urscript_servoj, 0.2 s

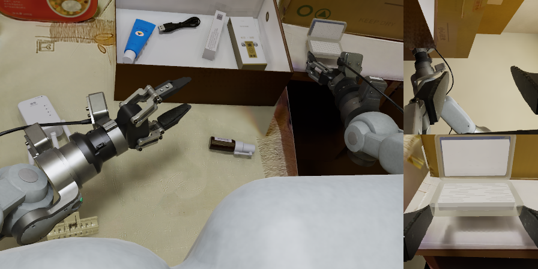R joints -29 53 -38 51 70 22 15, 694 -362 -12, 93 -8 -35, -8 -100 0, 86. L joints 53 -38 24 -94 -128 21 39, 422 46 197, 50 -85 14, 4 18 98, 65. Camera -24 208 829, 49 -24 -84, -12 -97 20
servoj([-0.5129, 0.9239, -0.6614, 0.8826, 1.2131, 0.3886, 0.2639]) # right
rq_move(37) # right
servoj([0.9305, -0.6602, 0.4150, -1.6320, -2.2330, 0.3690, 0.6751]) # left
rq_move(89) # left

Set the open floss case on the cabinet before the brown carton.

servoj([-0.5098, 0.9546, -0.6605, 0.8281, 1.2135, 0.4098, 0.2474]) # right
rq_move(68) # right
servoj([0.9299, -0.6598, 0.4159, -1.6320, -2.2334, 0.3686, 0.6755]) # left
rq_move(86) # left
